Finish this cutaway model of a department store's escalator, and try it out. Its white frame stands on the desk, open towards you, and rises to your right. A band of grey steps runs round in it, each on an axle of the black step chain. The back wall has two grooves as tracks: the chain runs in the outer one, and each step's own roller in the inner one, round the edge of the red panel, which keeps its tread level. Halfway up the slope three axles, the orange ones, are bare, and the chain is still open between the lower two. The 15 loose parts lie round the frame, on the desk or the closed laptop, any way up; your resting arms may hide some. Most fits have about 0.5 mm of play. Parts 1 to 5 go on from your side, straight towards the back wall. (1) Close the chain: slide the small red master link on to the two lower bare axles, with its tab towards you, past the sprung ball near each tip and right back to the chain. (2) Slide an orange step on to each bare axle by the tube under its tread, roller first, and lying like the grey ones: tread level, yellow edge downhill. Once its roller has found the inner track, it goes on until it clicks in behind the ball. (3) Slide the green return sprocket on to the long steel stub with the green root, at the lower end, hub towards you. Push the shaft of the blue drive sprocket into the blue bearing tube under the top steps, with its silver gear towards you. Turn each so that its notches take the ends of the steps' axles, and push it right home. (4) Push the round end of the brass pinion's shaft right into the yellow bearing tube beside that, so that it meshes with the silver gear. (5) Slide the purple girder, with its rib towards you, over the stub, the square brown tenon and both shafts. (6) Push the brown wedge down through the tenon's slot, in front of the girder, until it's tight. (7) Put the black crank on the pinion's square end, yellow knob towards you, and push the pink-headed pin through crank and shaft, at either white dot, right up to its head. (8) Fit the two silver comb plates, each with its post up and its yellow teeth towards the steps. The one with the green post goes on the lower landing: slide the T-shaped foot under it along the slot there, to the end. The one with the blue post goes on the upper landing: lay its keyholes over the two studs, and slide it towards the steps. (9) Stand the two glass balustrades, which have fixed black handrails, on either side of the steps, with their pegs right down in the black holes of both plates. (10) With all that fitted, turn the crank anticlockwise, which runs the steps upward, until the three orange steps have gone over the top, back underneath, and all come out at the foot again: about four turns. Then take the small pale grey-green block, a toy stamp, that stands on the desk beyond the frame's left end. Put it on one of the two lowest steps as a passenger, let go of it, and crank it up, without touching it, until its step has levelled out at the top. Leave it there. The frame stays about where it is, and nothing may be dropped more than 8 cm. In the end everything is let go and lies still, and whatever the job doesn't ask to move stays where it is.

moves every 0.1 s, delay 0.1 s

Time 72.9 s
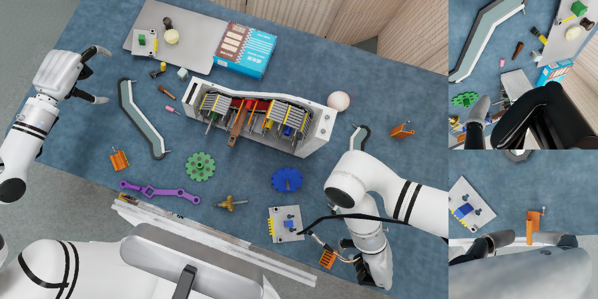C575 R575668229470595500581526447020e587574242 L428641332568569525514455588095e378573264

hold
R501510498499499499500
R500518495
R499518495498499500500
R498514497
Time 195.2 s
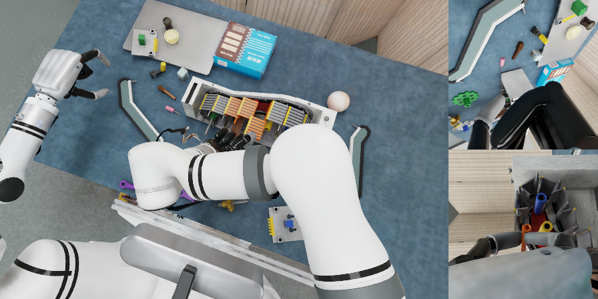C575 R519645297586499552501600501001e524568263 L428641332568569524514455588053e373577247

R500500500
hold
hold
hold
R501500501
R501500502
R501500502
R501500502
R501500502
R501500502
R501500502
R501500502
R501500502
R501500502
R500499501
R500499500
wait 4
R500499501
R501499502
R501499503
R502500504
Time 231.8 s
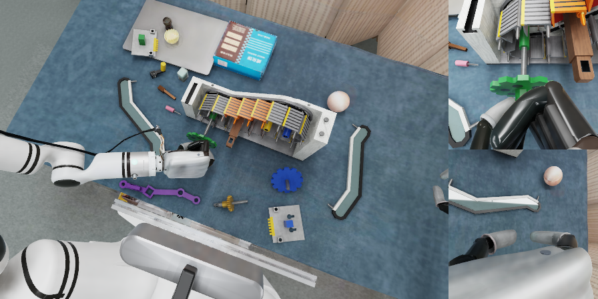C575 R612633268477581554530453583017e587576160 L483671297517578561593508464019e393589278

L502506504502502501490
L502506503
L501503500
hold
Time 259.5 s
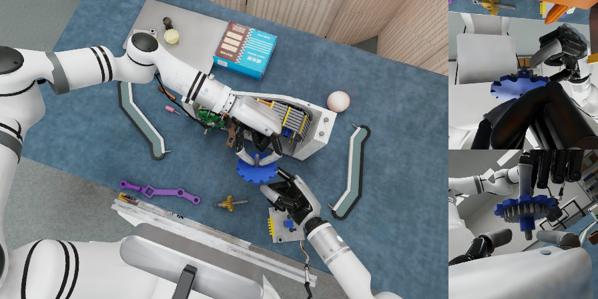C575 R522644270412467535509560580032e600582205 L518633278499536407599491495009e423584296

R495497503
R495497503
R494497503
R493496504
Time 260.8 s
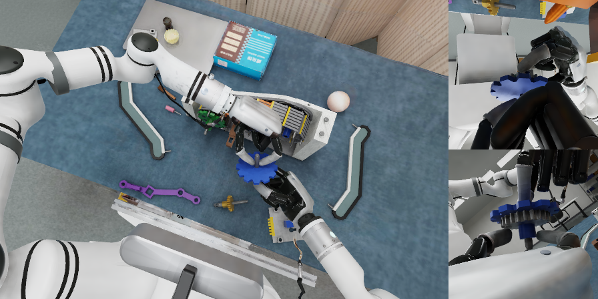C575 R518642272412467534508560580029e599583206 L518633277499536407599491495009e423584296

R499499501500500501494
R499499500500500501478
R499500499500500500480 L500502501
R499500499500500500485 L500503501
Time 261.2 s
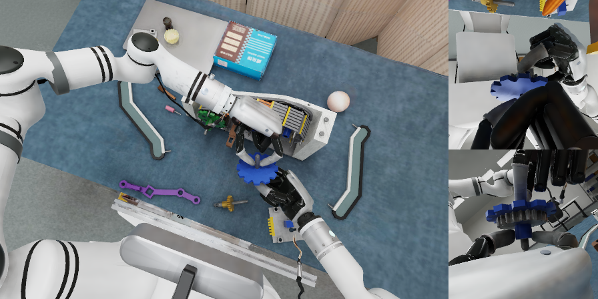C575 R518642272412466535508560580020e599584206 L518633277499535406599491495009e423584296

R499500499500500500485 L500503501
R499500500500500500485 L500502501
L500502501
L500502501
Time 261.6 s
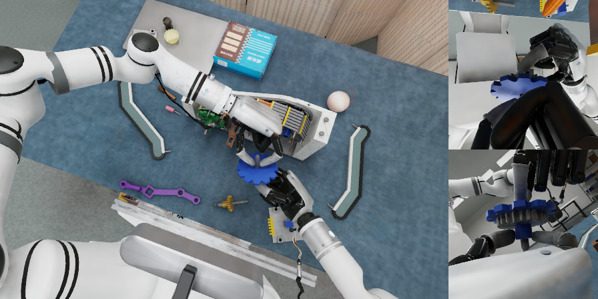C575 R518642272412467535509560580020e599584206 L518633277499535406599491495009e423584296

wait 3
L500501501500500500521
L500501501500500500521
L500500501500500500513
R502500501 L499496495499501500505
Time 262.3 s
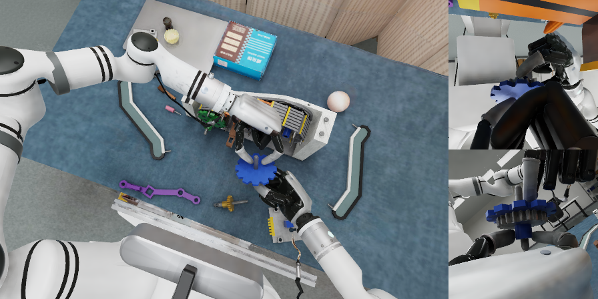C575 R517642272412466534508560579020e599584206 L518634279500537407600491496019e423584296

R502500501 L499497495
R502500501
hold
hold
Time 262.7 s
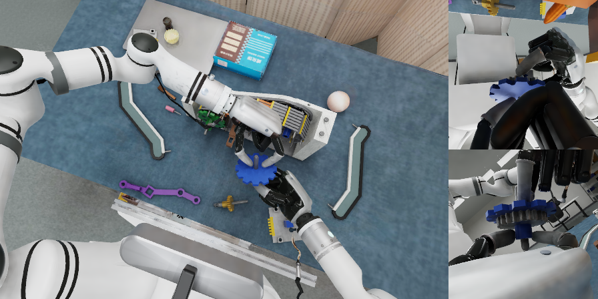C575 R517642272412466534508560580020e599584206 L518633277499536407600491496019e423583296

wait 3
L500498503
L500496506
L500494511
L500492514
L501492515
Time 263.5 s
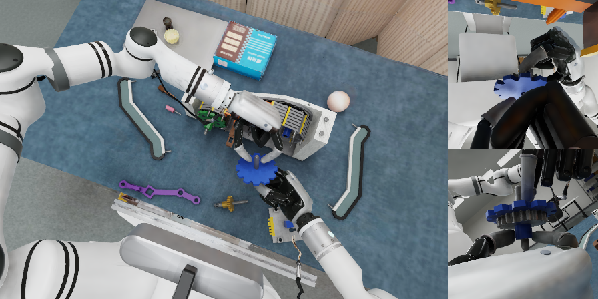C575 R517642272412466534508560580020e599584206 L517632281499536407600492496019e424582297

L501492513
L500493511
L500495507
L501496506
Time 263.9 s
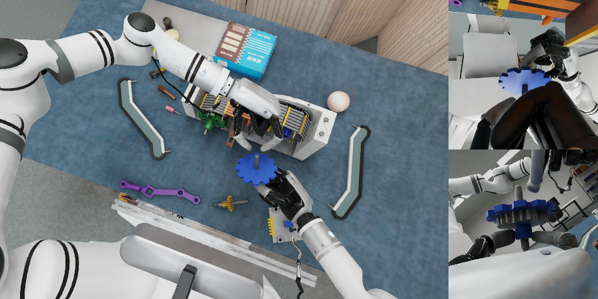C575 R517642272412466534508560580020e599584206 L517629286499536407600492496020e426581298

L501496506
L501495507
L501495506
L501496506
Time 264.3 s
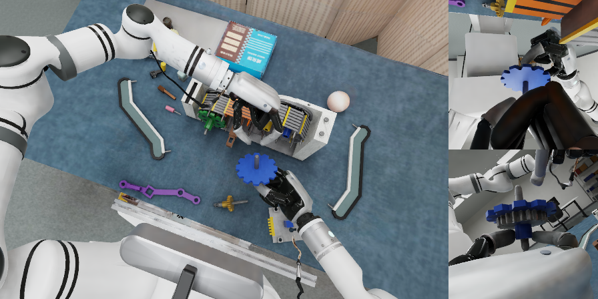C575 R517642272412466534508560580020e599584206 L516628289499536407600492496020e428580298

L501497503
hold
hold
hold
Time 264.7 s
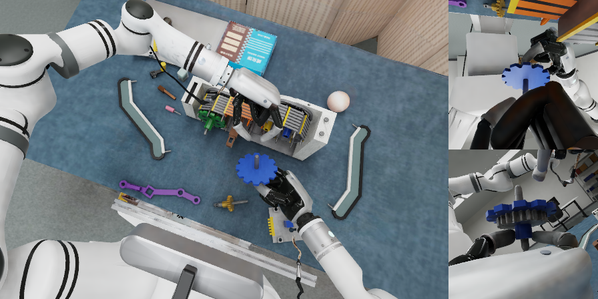C575 R517642272412466534508560580020e599584206 L517627289499536407600491496020e428580298

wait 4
L495498506
L490497513501498500500
L480499516503494499500
L470501517504492499500
L472503515503492500500
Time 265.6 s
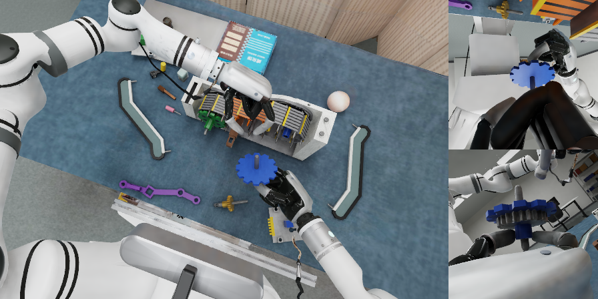C575 R517642272412466534508560580020e599584207 L509626294505538408600490501020e421579297

R496496502498500502490 L472503514503492500500
R492492505497500504490 L468503514504492499500
R488489505496499505490 L465504517505491499500
R493493503498499503490 L479503511503495500500
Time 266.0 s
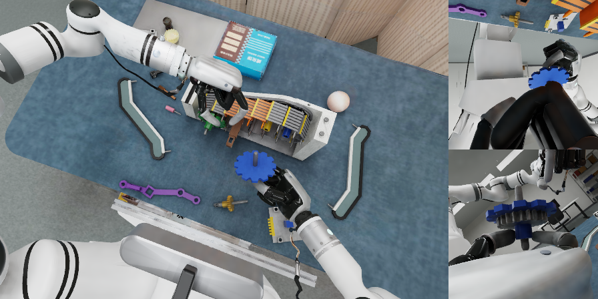C575 R515639273414464536506564577020e599583208 L497627299516543411599489512020e408578293

R490490505497500504490 L479503510502494500500
R485485508494500506490 L472503512504492500500
R480480510493500509490 L465505517505489500500
R488489506496500505490 L479502510503494500500
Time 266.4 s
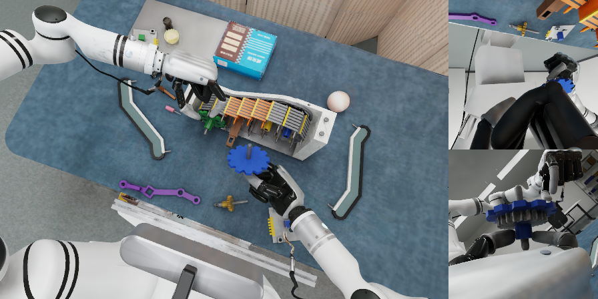C575 R510634276417460540501569572020e599581213 L486629304525547415597487522020e398577287

R492492504495500505490 L479502509502493500500
R492490506493500508490 L472503512504491499500
R490487507492500510490 L465506517505488500500
R493491506492500510490 L466504516505487500500
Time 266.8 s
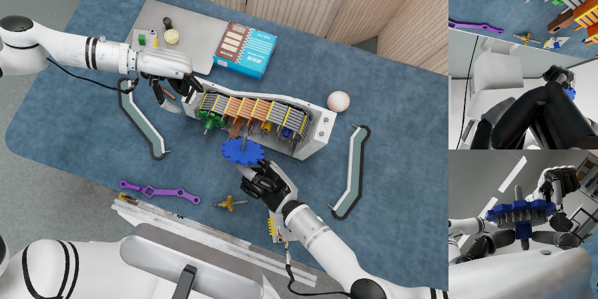C575 R507630279422456545495576565020e599578217 L476630308535550421594486532020e389577279

R496493505492500510490 L466504516506487500500
R498496503493499508490 L471504514505488500500
R501498503492500509490 L471504513505487500500
R503498503491500511490 L469505514506486500500
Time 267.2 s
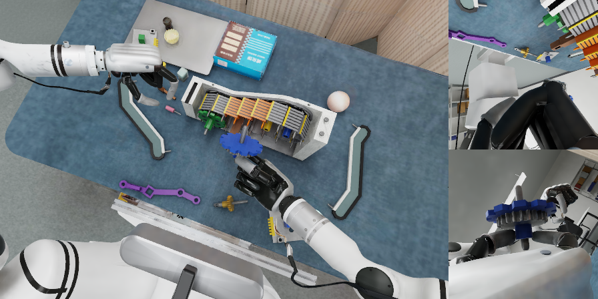C575 R507628281429452552484582555020e600576217 L464631313548556433586482547020e382577269

R503499502493500508490 L474505512504489500500
R505502501493499508490 L475504512505488500500
R508505501490500511490 L471504514507485500500
R506505500494500507490 L477505510504489500500
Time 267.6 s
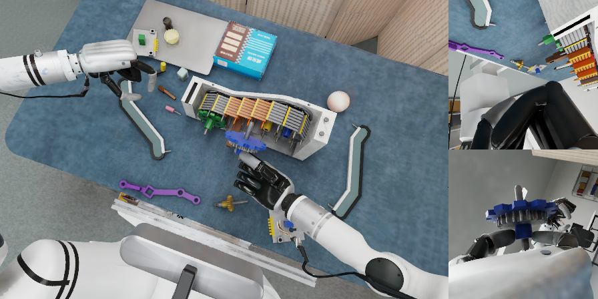C575 R510629283437450559473586543020e600579208 L452633319559562448576478561020e377579258

R509508499493500508490 L478504510504489500500
R516514499490500512490 L473505513506485500500
R513511499493501508490 L480505509503489500500
R513512498494501508490 L485503506503491500500
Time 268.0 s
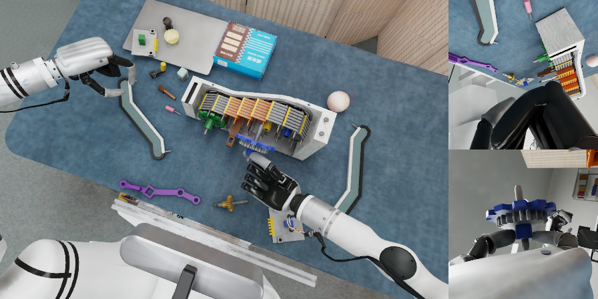C575 R515633283443450565464586535020e596590194 L443635322566564462566474571020e375581248

R517520496493500509490 L483503509505489500500
R521523497492502510490 L480505509504488500500
R518520496493501509490 L482505509505487500500
R517519495494500508490 L484504509505487500500
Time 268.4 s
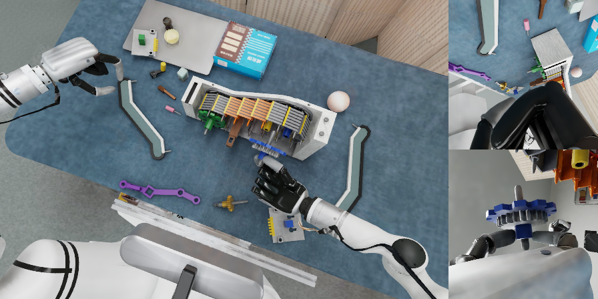C575 R523642282449451570455585526020e592597189 L436636326571567478554469578020e375585240

R514516496496500506490 L485504507503488500500
R510513497497500505490 L488504507504489501500
R508511498497500504490 L490504506505488501500
R507509499498500504490 L491504505504489500500
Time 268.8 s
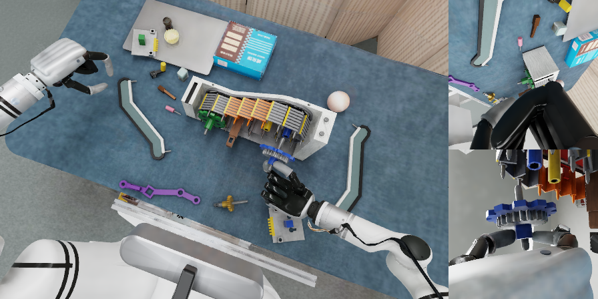C575 R529649281452453574450584522020e589601189 L430638329573569494541464584020e377590231

R502504499499500503490 L494503503502493500500
R500503502 L496503502502493501500
R500503503 L498503502503491501500
R501503504 L498504502503490501500
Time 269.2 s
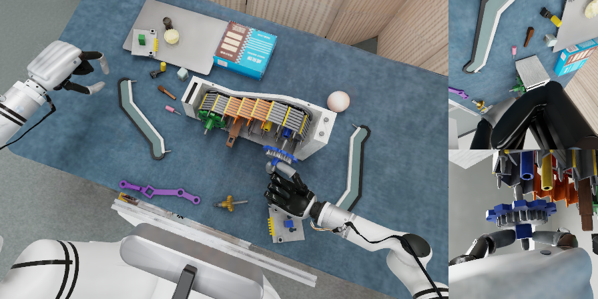C575 R531652281453453575449583521020e589602191 L429639330572569505531461587020e382596224

R500502503 L498504502503492501500
R498500501 L498504502504489501500
R497499500 L498506503505484501500
R497498500 L500504502503489500500
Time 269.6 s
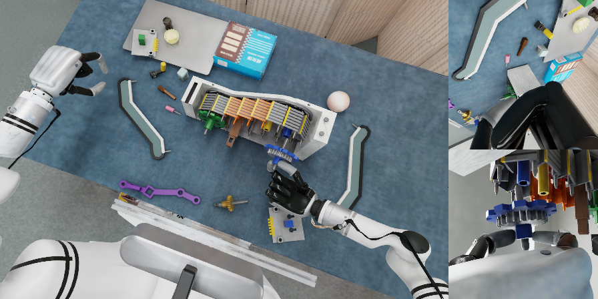C575 R532653282453453575449583521020e588603192 L428641331568570521517456588020e389603217

R497498500 L500501501501496499500
R498498500
R498498500
R498499500
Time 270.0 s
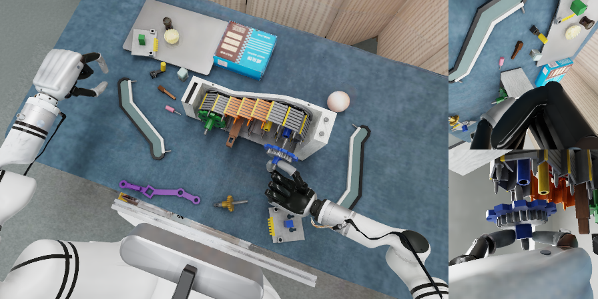C575 R531653282453452574448583521020e588603193 L428641332569568524513455588020e394607214

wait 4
R500500500498498501490
R500500501496497502490
R502501502495497501490
R502502502495497501490
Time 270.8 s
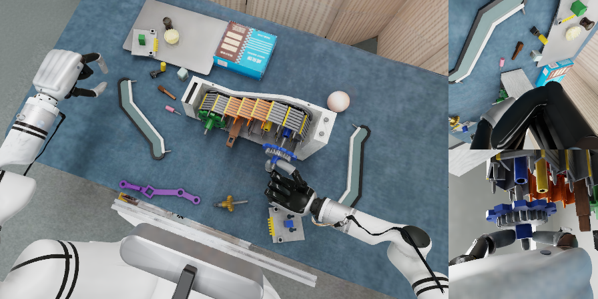C575 R531653283452454575446583516020e589602195 L428641332568569525514455588020e394607214

R503502503497498500490
R503501503
R503501503
R503500503
